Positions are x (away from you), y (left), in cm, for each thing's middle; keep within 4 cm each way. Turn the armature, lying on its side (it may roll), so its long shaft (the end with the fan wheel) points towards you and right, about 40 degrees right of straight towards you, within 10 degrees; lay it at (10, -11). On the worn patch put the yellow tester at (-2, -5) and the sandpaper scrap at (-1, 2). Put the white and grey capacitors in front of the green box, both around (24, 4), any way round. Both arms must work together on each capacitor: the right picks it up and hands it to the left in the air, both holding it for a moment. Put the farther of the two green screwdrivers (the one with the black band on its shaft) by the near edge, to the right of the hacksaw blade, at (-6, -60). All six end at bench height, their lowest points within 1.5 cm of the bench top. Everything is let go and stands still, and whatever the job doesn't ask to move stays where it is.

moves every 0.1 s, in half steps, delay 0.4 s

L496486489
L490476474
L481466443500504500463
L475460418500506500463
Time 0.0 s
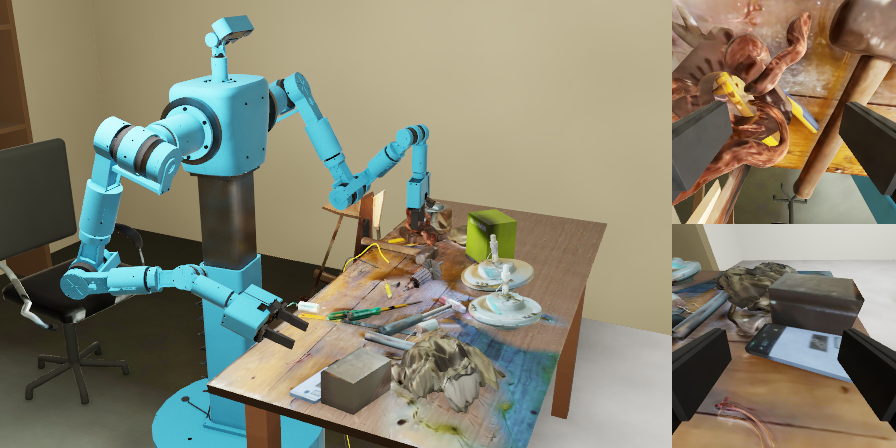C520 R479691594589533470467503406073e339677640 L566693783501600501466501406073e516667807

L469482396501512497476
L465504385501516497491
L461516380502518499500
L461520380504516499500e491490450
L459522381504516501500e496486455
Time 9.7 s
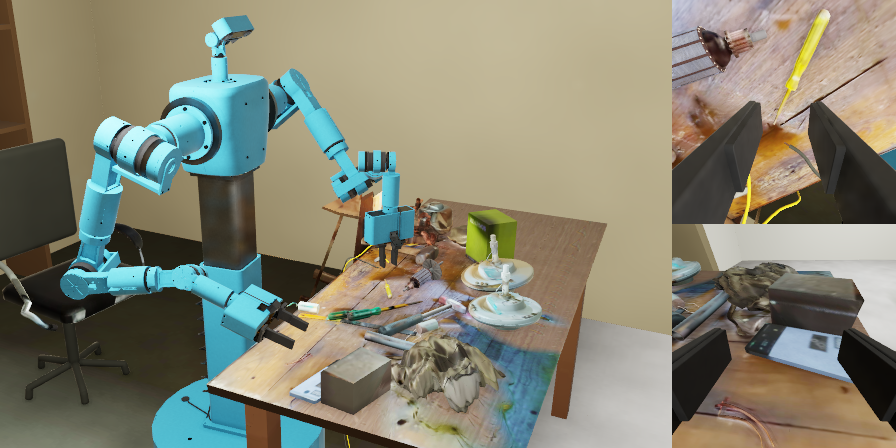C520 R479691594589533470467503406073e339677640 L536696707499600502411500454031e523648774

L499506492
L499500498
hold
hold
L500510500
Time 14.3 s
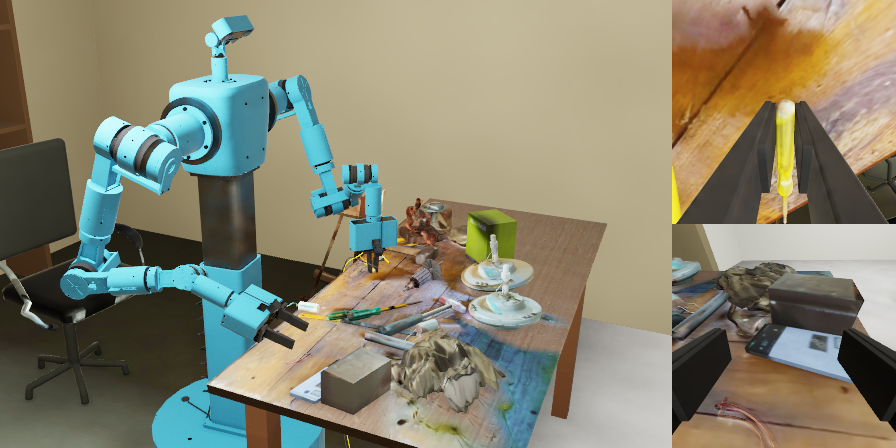C520 R479691594589533470467503406073e339677640 L527712732500600499405500468011e507673794

L500500500500500500513
hold
hold
hold
L502486499500502500500
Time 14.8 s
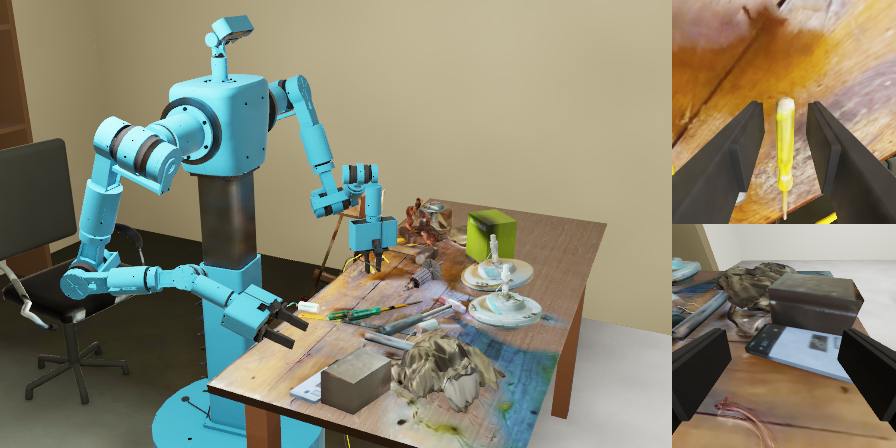C520 R479691594589533470467503406073e339677640 L527712732501600499405500468028e507673794

L502472499
L514452491500516500528
L524436483500530500528
L547438470500546500515
L562448459500560500500
L575458454499562498500
L580468452499566498500
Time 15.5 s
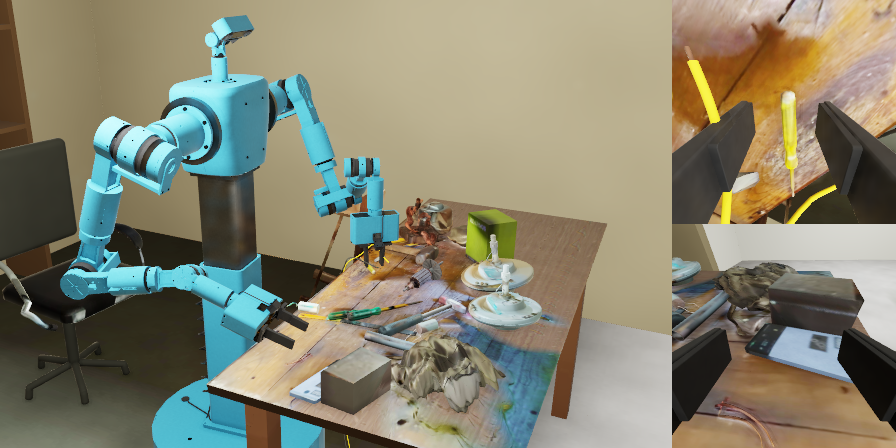C520 R479691594589533470467503406073e339677640 L527707732500600500403500474041e509671792

L581472454499566498500e546422468
L580472452501564497500e537422461
L565482457500554500500
L555490465500544500500
L535498479502526499500
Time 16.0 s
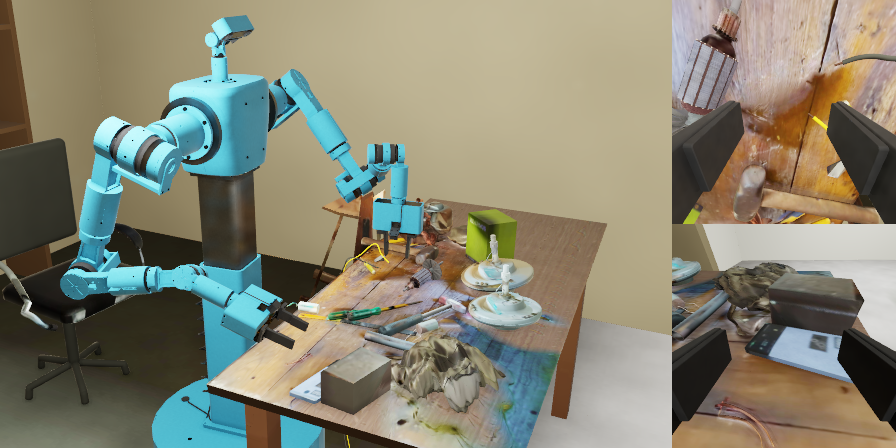C520 R479691594589533470467503406073e339677640 L546694719500600500407500538056e527649785

L516506492500510500500
L507504495e494504496
Le494506494
hold
hold
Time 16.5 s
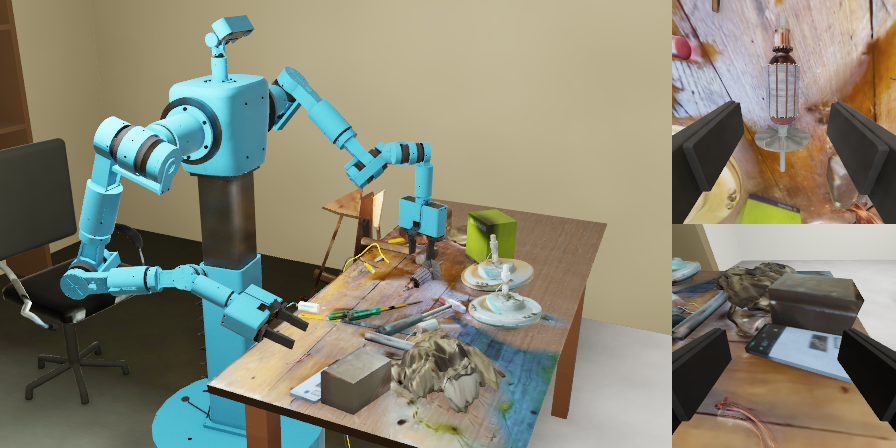C520 R479691594589533470467503406073e339677640 L560691710500600500430500572056e533635777

hold
L498510501
L498520501500498500500
L500542500
L500560500502496499500
L499562503
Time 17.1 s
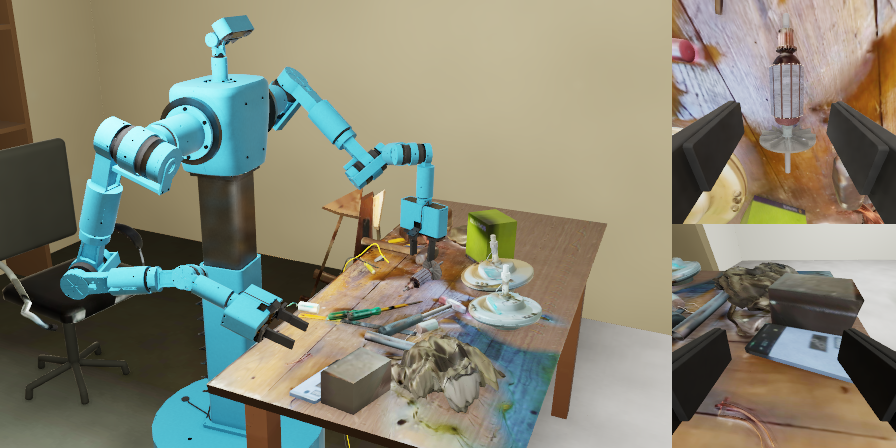C520 R479691594589533470467503406073e339677640 L561692710500600500431500573056e533635777

L498556501
L498540501e482526498
L498526501e484520497
L497516499
L500508500
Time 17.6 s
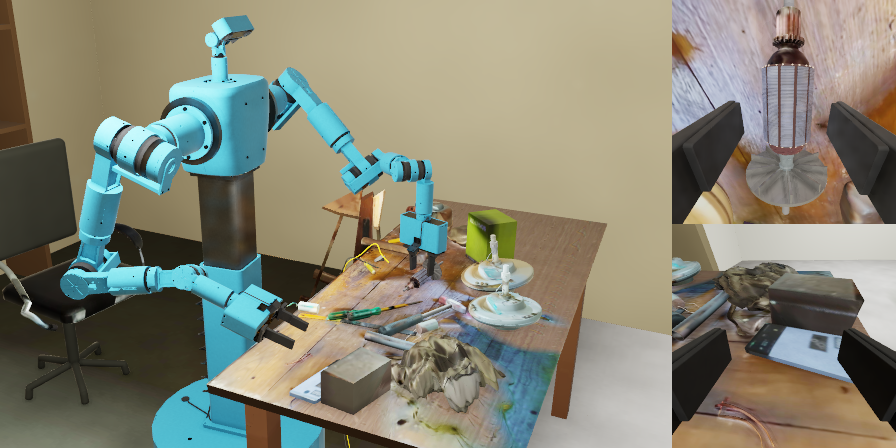C520 R479691594589533470467503406073e339677640 L561704710500600500429500571056e530640777

L500502500499500498460
L498500501500500500460
L500500500500500500460
L502500499500500500463
L499500498500500500463
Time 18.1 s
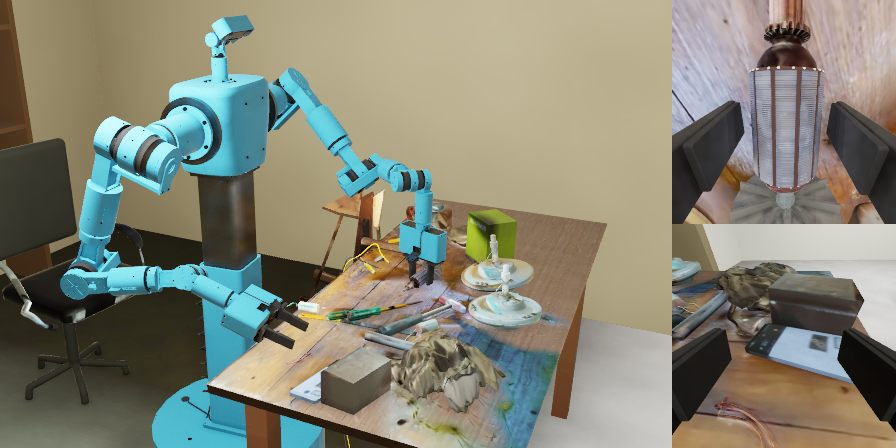C520 R479691594589533470467503406073e339677640 L561710710501600501430500571050e528643776

L500500500500500500463
hold
hold
hold
hold
